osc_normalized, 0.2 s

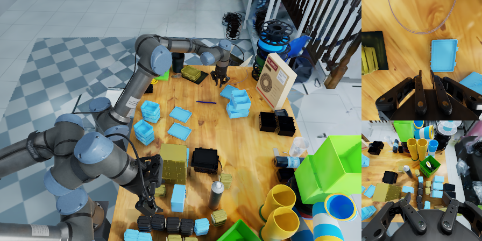R 369 -330 428, 48 -2 -88, -3 -100 1, 88. L 687 594 67, 0 0 -100, 82 -57 0, 25. Camera 426 -635 1159, 0 64 -77, 100 0 0

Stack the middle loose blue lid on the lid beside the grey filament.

[0.000, 0.000, 0.000, 0.000, 0.000, 0.000, -1.00, -0.261, -0.121, 0.058, -0.002, 0.000, 0.024, 0.44]
